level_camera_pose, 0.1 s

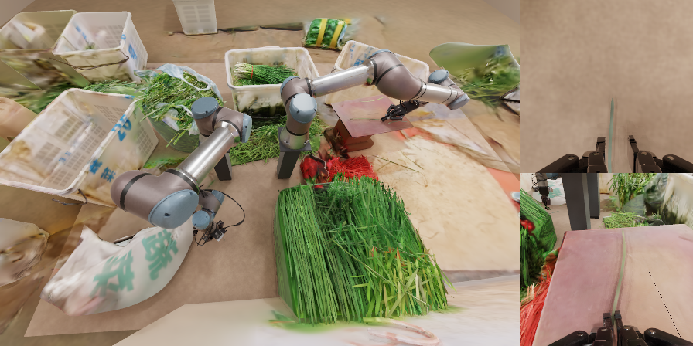R 832 819 845, -74 67 -13, -17 0 98, 5. L -225 1096 165, 6 100 -5, -63 0 -78, 26. Camera 1147, 2 88 47, 100 -3 0
R708705461426567487483500598005 L444774291506600495437500422026

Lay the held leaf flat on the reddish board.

R708705461427567487483500599000 L445775291506600495437500422027
